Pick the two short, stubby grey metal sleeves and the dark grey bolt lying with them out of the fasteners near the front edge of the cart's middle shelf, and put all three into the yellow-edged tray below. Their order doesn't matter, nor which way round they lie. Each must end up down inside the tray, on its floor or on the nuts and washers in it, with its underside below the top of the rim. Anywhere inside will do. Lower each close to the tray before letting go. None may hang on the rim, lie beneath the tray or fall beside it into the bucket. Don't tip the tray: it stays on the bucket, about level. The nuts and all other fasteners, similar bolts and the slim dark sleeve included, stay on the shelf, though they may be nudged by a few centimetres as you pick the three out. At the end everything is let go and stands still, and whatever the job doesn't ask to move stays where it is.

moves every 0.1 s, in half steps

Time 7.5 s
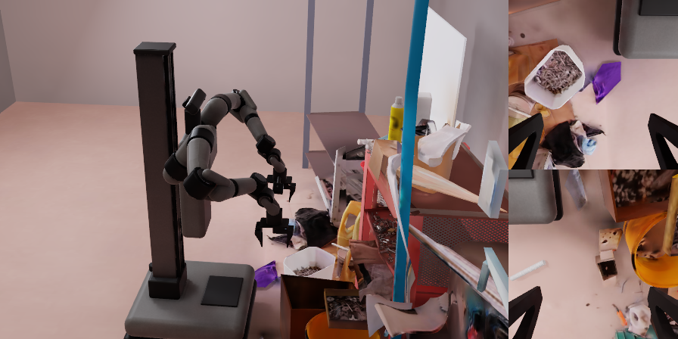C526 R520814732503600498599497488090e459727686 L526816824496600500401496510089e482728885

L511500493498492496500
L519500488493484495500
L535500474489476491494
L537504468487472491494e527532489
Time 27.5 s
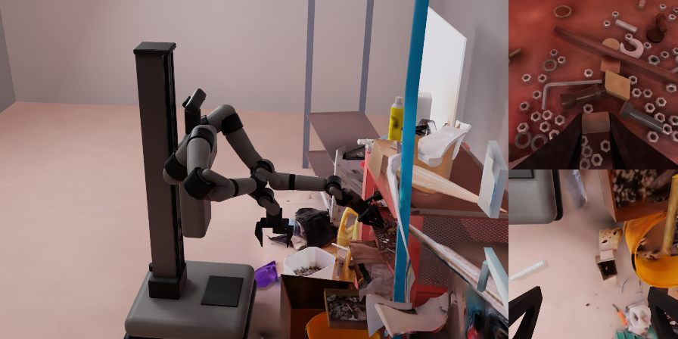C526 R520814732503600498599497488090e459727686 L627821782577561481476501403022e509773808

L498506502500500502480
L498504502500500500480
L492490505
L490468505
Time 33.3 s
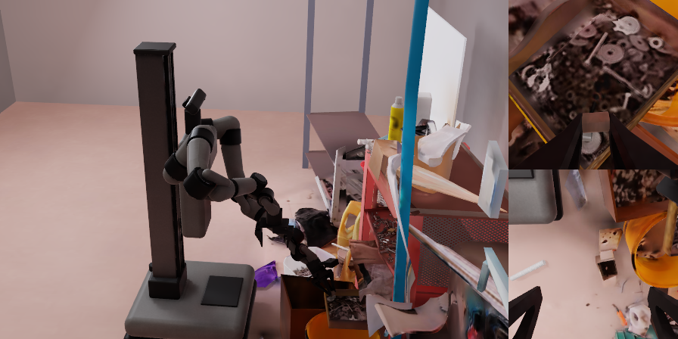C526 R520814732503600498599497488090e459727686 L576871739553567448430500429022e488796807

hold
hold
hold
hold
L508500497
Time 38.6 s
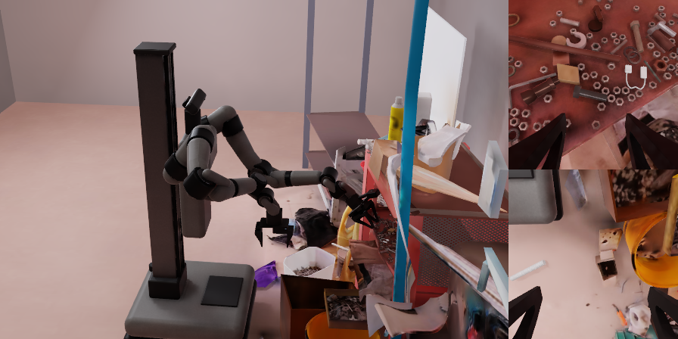C526 R520814732503600498599497488090e459727686 L618815775567565464452502412050e507780819

L512498497
L512498497
L512498497
L511498495
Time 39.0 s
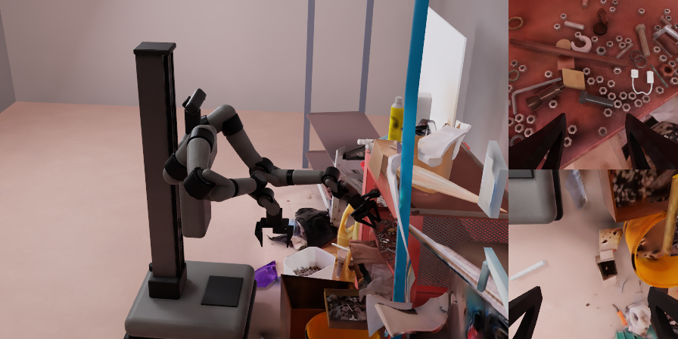C526 R520814732503600498599497488090e459727686 L621815775567565464452502412050e508778818

L505498493
L501498494
L501500494
L499500494
L499498494
L499498494
L499502494
L499502494
L499500494
L499500494
L499498494
L499500494
L499500494
L499500494
L499500494
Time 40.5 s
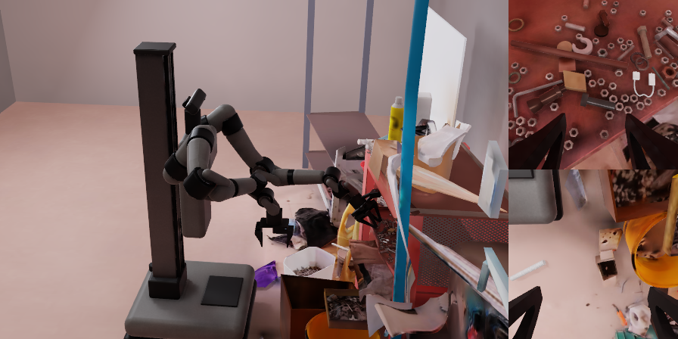C526 R520814732503600498599497488090e459727686 L621815775567565464452502412050e509777818

L499498494
L500498496
hold
hold
L509508493
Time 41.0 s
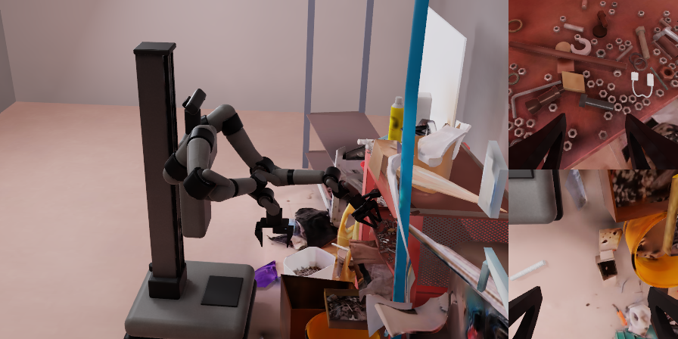C526 R520814732503600498599497488090e459727686 L621815775567564463451501413050e509776818

L517516490498500498500
L517520490
L511510491
L511504491
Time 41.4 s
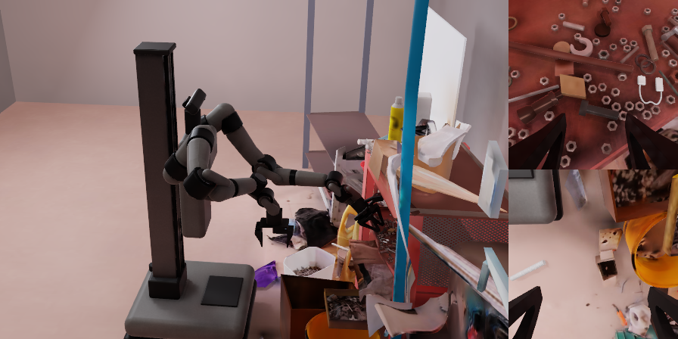C526 R520814732503600498599497488090e459727686 L624819774568564463452501412050e511772815

L511504491
L507506493
L505502493
L505504493
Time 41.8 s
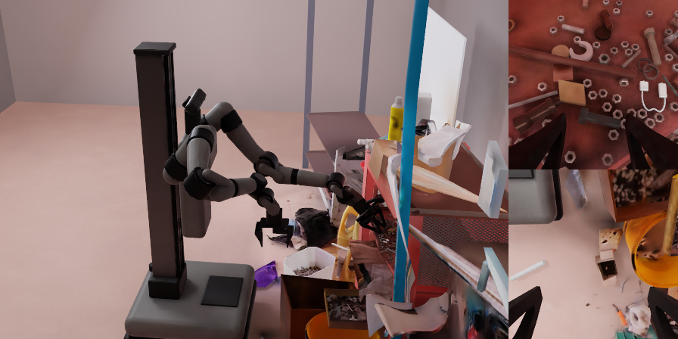C526 R520814732503600498599497488090e459727686 L626820773568563463452501412050e513768813

L506506495
L505508493
L501508494
L497506492e502496496
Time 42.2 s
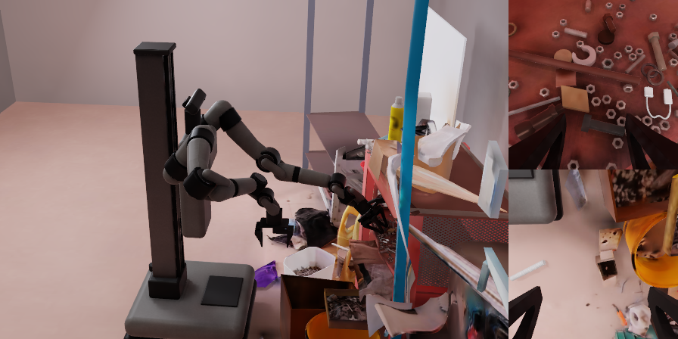C526 R520814732503600498599497488090e459727686 L627820773568563463452501412050e514763811

L499502494
L498504496
L496504496e499506506
L498504498
